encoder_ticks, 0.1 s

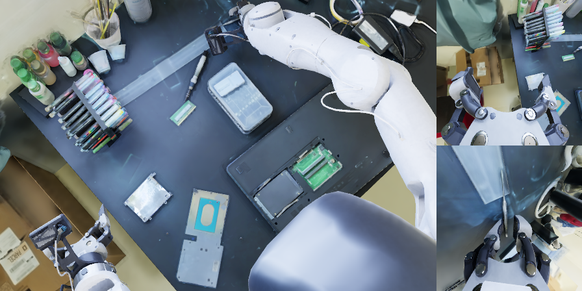R joints -8 -65 -41 -32 -38 -16 16, 638 -398 19, 54 -17 -82, 79 -24 57, 21. L joints 88 -85 -93 -126 79 -6 -65, 457 241 217, 80 -12 -59, -14 -99 1, 121. Camera 221 56 1264, 15 -14 -98, -67 -74 0
1959,1307,1578,1686,1612,1871,2235,21,3054,1076,994,615,2944,1974,1310,121

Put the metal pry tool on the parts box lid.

1949,1299,1579,1701,1613,1868,2229,20,3054,1076,994,615,2944,1974,1310,121
